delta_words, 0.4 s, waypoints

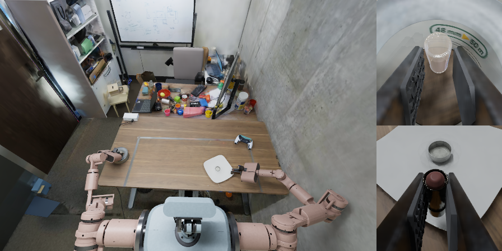R 384 1178 531, -68 64 34, 45 0 90, 12. L -537 1232 697, 22 78 58, 93 1 -37, 21. Camera 1271, 2 77 64, 100 -3 0

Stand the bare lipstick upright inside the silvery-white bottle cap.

R left 83 down 7 away 40 tipaway 0 close 12 L left 3 up 11 near 7 tipaway 0 open 7
